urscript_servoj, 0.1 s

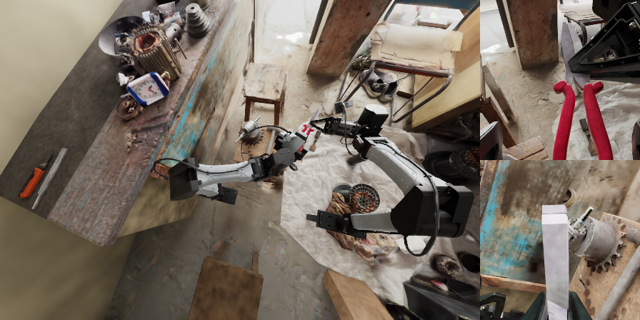R joints 12 95 60 8 -63 38, 372 -75 221, 20 96 -20, 42 -27 -87, 14. L joints -62 82 48 20 -37 -7, 286 -14 239, 89 -40 -20, -42 -91 -4, 78. Camera -15 85 804, 26 18 -95, 24 -96 -12
servoj([0.2124, 1.6650, 1.0538, 0.1442, -1.1066, 0.6635]) # right
rq_move(219) # right
servoj([-1.0830, 1.4292, 0.8314, 0.3417, -0.6464, -0.1173]) # left
rq_move(53) # left

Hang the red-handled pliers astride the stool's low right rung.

servoj([0.1563, 1.7221, 0.9693, 0.2481, -1.1734, 0.5435]) # right
rq_move(255) # right
servoj([-0.8987, 1.4452, 1.0731, -0.1127, -0.5471, -0.0953]) # left
rq_move(59) # left
